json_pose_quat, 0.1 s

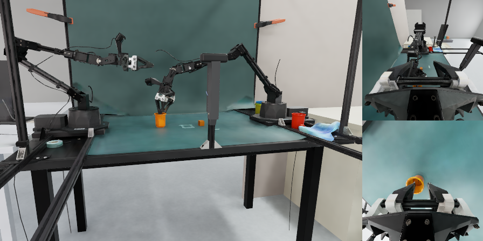R 55 115 69, 2 27 -96, 85 -51 -12, 38. L 0 178 293, 0 -100 -7, -100 0 1, 65. Camera -1091 287 271, 95 -22 -21, -23 -97 0
{"right": {"position": [0.055, 0.115, 0.069], "rotation": [0.112, -0.865, -0.483, -0.073], "gripper": 0.038}, "left": {"position": [0.000, 0.178, 0.293], "rotation": [0.484, 0.520, -0.516, 0.478], "gripper": 0.065}}

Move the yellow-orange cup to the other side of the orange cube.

{"right": {"position": [0.054, 0.114, 0.059], "rotation": [0.106, -0.866, -0.484, -0.072], "gripper": 0.000}, "left": {"position": [0.000, 0.178, 0.294], "rotation": [0.485, 0.520, -0.516, 0.478]}}
